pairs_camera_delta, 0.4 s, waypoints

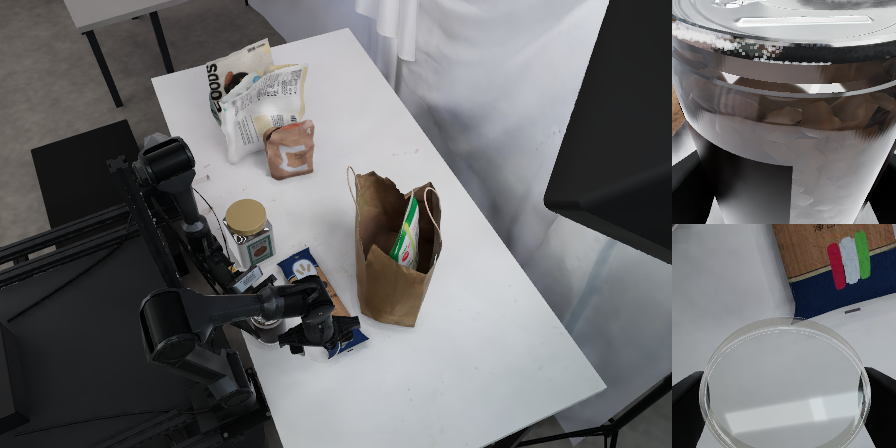R -29 250 1171, 5 55 83, 97 -22 8, 75. L -156 226 1292, 67 74 -7, -69 59 -42, 74. Camera 1217, 0 -59 -81

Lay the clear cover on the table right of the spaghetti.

R: position x=+96 y=+79 z=+12 rotation rx=-2.7 ry=+5.2 rz=+13.5 grip=-41 | L: position x=+0 y=+0 z=+0 rotation rx=-0.1 ry=-0.2 rz=-0.1 grip=-41
